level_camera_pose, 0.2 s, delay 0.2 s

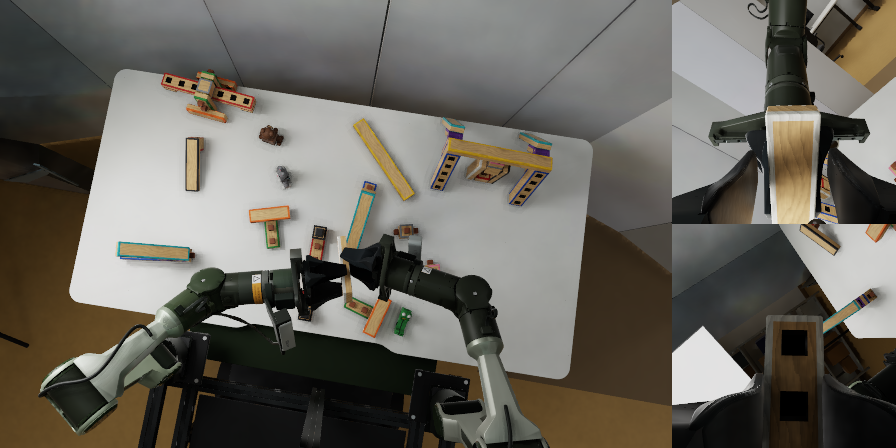R 24 974 49, -90 28 32, 4 80 -60, 31. L 9 939 2, 100 1 9, 4 80 -60, 46. Camera 1295, 0 99 11, 100 0 0
R506744262410528532504580440031 L502735251600501509504580440046

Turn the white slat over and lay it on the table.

R506744262410528533504580440000 L502735250600501509504580440001
